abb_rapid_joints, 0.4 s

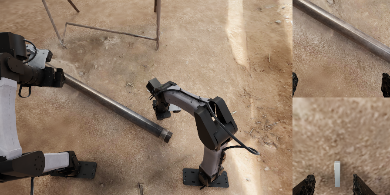R joints 37 110 76 -54 0 108, 285 -88 28, 3 1 -100, -95 -31 -3, 45. L joints 13 77 101 -84 5 9, 275 350 312, 50 3 -87, 4 -100 -1, 94. Camera -83 -30 822, 51 2 -86, 6 -100 1
T_ROB_R: MoveAbsJ [36.5,110.3,76.4,-54.3,0.4,107.8], vmax, fine, tool0;
T_ROB_R: g_MoveTo 44.7;
T_ROB_L: MoveAbsJ [13.3,76.8,101.1,-84.5,5.5,9.4], vmax, fine, tool0;
T_ROB_L: g_MoveTo 94.0;

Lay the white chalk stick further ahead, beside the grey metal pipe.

T_ROB_R: MoveAbsJ [36.3,110.0,75.8,-54.4,0.3,107.6], vmax, fine, tool0;
T_ROB_R: g_MoveTo 44.3;
